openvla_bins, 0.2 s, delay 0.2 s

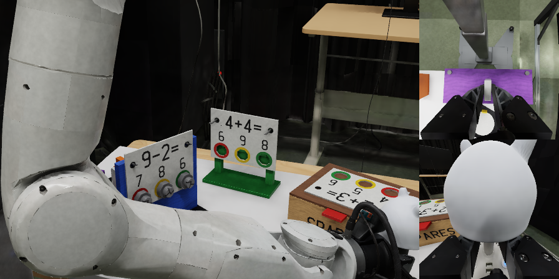R 301 189 823, 76 8 64, 59 34 -74, 22. L -287 40 912, -7 98 19, -95 -12 29, 12. Camera 611, 0 -91 -42

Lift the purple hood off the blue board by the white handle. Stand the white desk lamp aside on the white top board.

128 127 129 129 127 127 0 132 144 140 129 129 127 0
